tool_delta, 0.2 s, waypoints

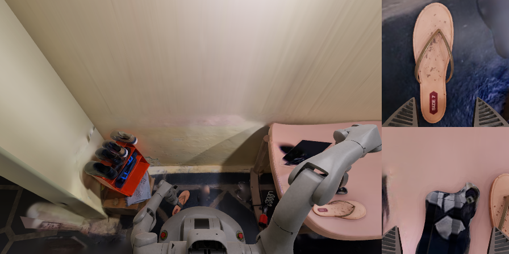R 690 838 403, 32 95 0, 15 -5 -99, 119. L -156 1540 478, 19 98 -3, 87 -18 -45, 78. Camera 1655, -2 75 66, 100 3 0

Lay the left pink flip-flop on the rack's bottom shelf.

R500500500500500500501 L500500501500500500502
